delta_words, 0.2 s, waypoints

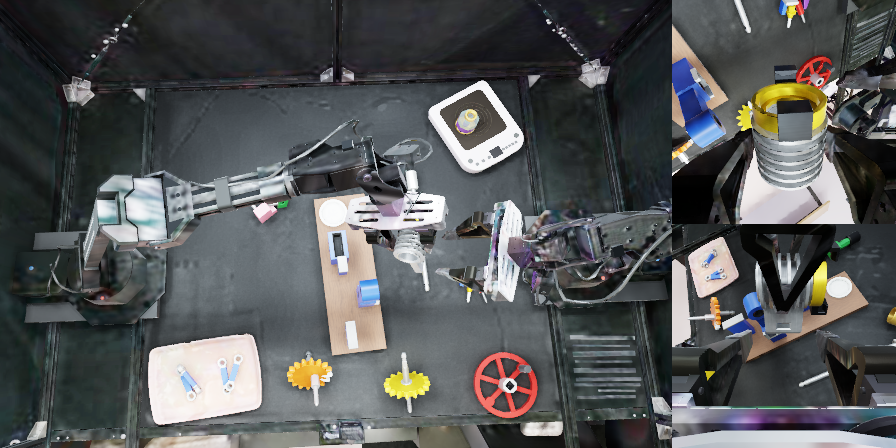R 177 791 141, -73 68 2, 25 24 94, 55. L 121 790 156, 40 85 -34, 88 -46 -11, 47. Camera 1053, 0 97 23, 100 0 0

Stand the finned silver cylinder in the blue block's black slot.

R left 1 down 2 tipaway 0 open 1 L left 11 away 6 tipaway 1 ccw 1 tipleft 2 close 43
